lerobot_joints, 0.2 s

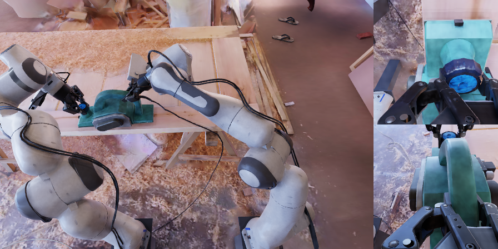R joints 27 22 21 -73 38 122 120, 485 298 979, -8 78 -62, 100 4 -8, 34. L joints -23 -3 52 -92 -16 79 113, 471 496 917, -3 -37 -93, 100 4 -4, 45. Camera -119 24 1685, 54 1 -84, -1 -100 -2
{"right_j1.pos": 26.8, "right_j2.pos": 21.6, "right_j3.pos": 20.7, "right_j4.pos": -72.6, "right_j5.pos": 38.1, "right_j6.pos": 122.2, "right_j7.pos": 119.6, "right_grip.pos": 38, "left_j1.pos": -23.4, "left_j2.pos": -2.7, "left_j3.pos": 51.5, "left_j4.pos": -92.4, "left_j5.pos": -16.3, "left_j6.pos": 78.7, "left_j7.pos": 112.6, "left_grip.pos": 52}

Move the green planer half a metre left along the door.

{"right_j1.pos": 30.8, "right_j2.pos": 25.1, "right_j3.pos": 19.9, "right_j4.pos": -68.3, "right_j5.pos": 33.1, "right_j6.pos": 127.0, "right_j7.pos": 122.0, "right_grip.pos": 0, "left_j1.pos": -20.0, "left_j2.pos": 5.1, "left_j3.pos": 54.1, "left_j4.pos": -86.1, "left_j5.pos": -20.6, "left_j6.pos": 77.3, "left_j7.pos": 120.2, "left_grip.pos": 5}
